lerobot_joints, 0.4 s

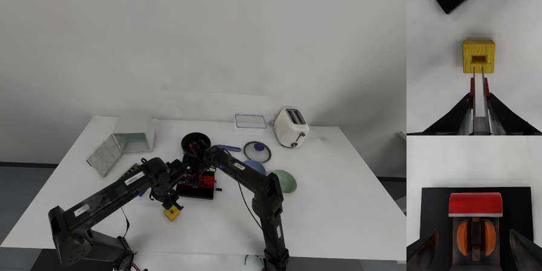R joints 42 119 104 -53 -18 -41, 331 63 77, 2 48 -88, 100 -7 -2, 68. L joints -43 82 79 -85 -1 -6, 174 139 144, 0 1 -100, -62 -79 0, 17. Camera -80 8 824, 68 -1 -73, 3 -100 3
{"right_j1.pos": 41.8, "right_j2.pos": 119.1, "right_j3.pos": 104.0, "right_j4.pos": -52.9, "right_j5.pos": -18.3, "right_j6.pos": -41.1, "right_grip.pos": 77, "left_j1.pos": -43.2, "left_j2.pos": 82.0, "left_j3.pos": 78.7, "left_j4.pos": -85.2, "left_j5.pos": -1.3, "left_j6.pos": -5.8, "left_grip.pos": 19}

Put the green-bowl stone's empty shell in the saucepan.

{"right_j1.pos": 41.5, "right_j2.pos": 119.4, "right_j3.pos": 99.7, "right_j4.pos": -47.5, "right_j5.pos": -18.4, "right_j6.pos": -41.3, "right_grip.pos": 77, "left_j1.pos": -43.2, "left_j2.pos": 82.0, "left_j3.pos": 78.7, "left_j4.pos": -85.2, "left_j5.pos": -1.3, "left_j6.pos": -5.8, "left_grip.pos": 15}
